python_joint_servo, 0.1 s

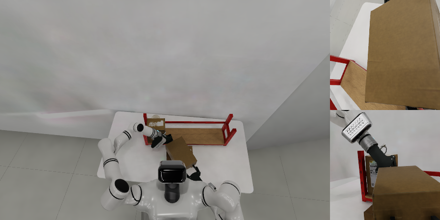R joints -52 103 -129 -90 -23 -45 21, 201 -125 150, 85 48 -24, 49 -87 -3, 62. L joints -57 -89 131 63 -107 -54 -228, 392 -10 167, 6 -66 -75, -38 68 -62, 0. Camera -113 19 1331, 55 2 -83, 1 -100 -1
right.servo_j([-0.909, 1.801, -2.258, -1.574, -0.408, -0.779, 0.374])
right.gripper.move(0.062)
left.servo_j([-0.999, -1.547, 2.280, 1.096, -1.870, -0.941, -3.981])
left.gripper.move(0.000)

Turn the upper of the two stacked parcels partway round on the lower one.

right.servo_j([-0.898, 1.815, -2.254, -1.554, -0.402, -0.803, 0.368])
left.servo_j([-1.016, -1.584, 2.258, 0.985, -1.920, -1.006, -3.882])
